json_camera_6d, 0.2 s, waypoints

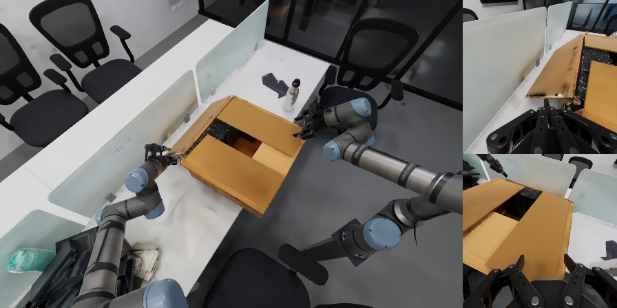R 310 -129 1050, -63 17 75, 19 -91 36, 87. L -297 10 1023, 9 -27 96, 99 9 -7, 0. Camera 1107, 0 -50 -87
{"right": {"position": [0.310, -0.129, 1.050], "rotation": [-0.750, -0.368, -0.550, 0.186, -0.915, 0.358], "gripper": 0.087}, "left": {"position": [-0.297, 0.010, 1.023], "rotation": [0.064, -0.960, -0.274, 0.994, 0.087, -0.073], "gripper": 0.000}}

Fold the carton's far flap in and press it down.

{"right": {"position": [0.309, -0.129, 1.049], "rotation": [-0.749, -0.368, -0.550, 0.187, -0.915, 0.358], "gripper": 0.088}, "left": {"position": [-0.300, 0.018, 1.043], "rotation": [0.153, -0.931, -0.332, 0.968, 0.209, -0.140], "gripper": 0.000}}
